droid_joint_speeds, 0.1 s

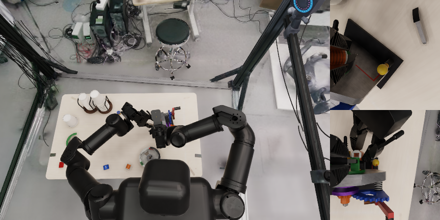R joints 80 -159 -65 -125 -144 -14 -71, 390 41 191, 49 10 -86, 18 -98 0, 12. L joints 134 135 122 -102 168 0 69, 437 74 112, 2 -51 -86, 72 -59 36, 23. Camera 48 -5 1288, 38 0 -93, 0 -100 -1

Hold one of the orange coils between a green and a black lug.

[0.00, 0.00, 0.00, 0.00, 0.00, 0.00, 0.00, 1.00, 0.00, 0.08, 0.00, 0.03, -0.02, -0.04, 0.00, 1.00]
